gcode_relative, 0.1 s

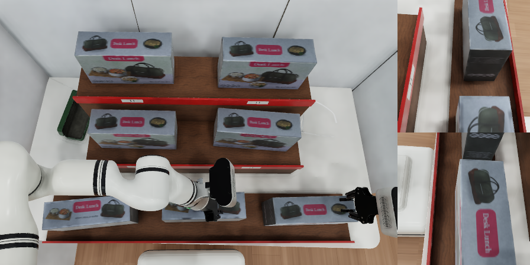R 239 -415 190, 10 32 -94, 99 2 11, 23. L 236 -63 189, -5 -43 -90, -100 -1 6, 24. Camera 161 13 955, 35 -3 -94, 0 -100 3

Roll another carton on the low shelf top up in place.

T1 G91 G1 X0.5 Y14.4 Z0.7 A0.1 B0.2 C0.1 S23.5
T2 G91 G1 X1.1 Y11.9 Z0.4 A0.0 B0.0 C0.0 S23.4
